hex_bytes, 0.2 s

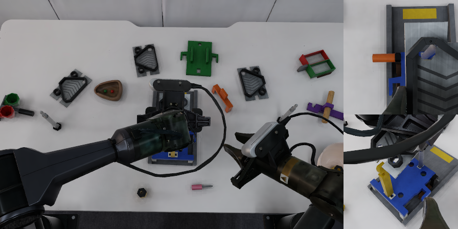R 143 605 181, -59 58 56, 72 6 69, 33. L 6 651 264, 2 88 48, 100 0 -3, 79. Camera 858, 0 92 38, 100 0 0

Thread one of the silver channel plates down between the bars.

800800800800800800AC07C57F587380E7497FC9D6
